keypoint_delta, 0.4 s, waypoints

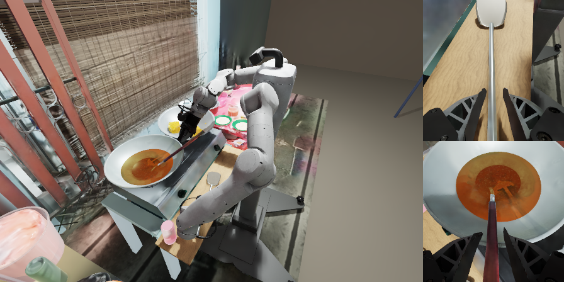R -161 620 782, -52 82 -23, -37 3 93, 34. L -39 854 528, 16 74 65, 97 0 -24, 28. Camera 1103, 0 62 78, 100 0 0

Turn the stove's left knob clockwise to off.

R500499500502499495499499503 L503493506478509499486501495
